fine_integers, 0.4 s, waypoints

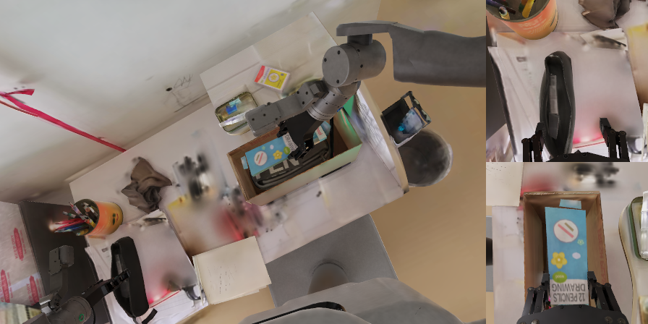R 359 -48 209, -5 54 -84, 100 8 -1, 48. L 225 483 132, 32 0 -95, 4 -100 2, 72. Camera 156 -52 883, 29 15 -95, -32 -92 -24
35860,-4778,20889,-18118,-19570,-5282,4798,22540,48336,13236,30870,621,5144,7179

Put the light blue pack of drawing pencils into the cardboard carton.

35835,-4760,20887,-18103,-19570,-5283,460,21013,50846,12384,31174,1571,4988,7236
